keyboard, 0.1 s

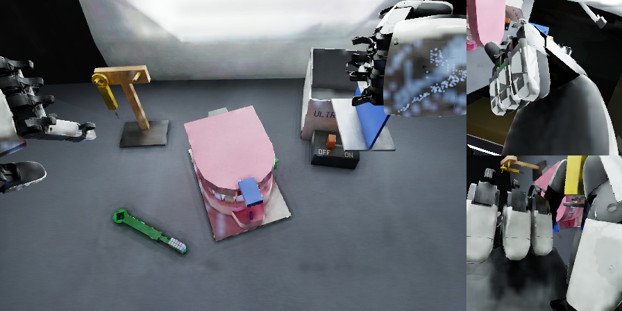R 188 235 317, 2 77 64, 100 0 -3, 14, tips 39 91 67, 40 53 73, 25 72 4, 39 72 -9, 54 69 -26. L -232 279 219, 40 92 -1, 86 -37 35, 62, tips 26 -112 72, 31 -28 75, 17 -69 6, 32 -69 -7, 46 -70 -20. Camera 485, -4 81 59, 100 5 0

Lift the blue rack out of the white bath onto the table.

R> a1 f8 s12 x14 L> x3
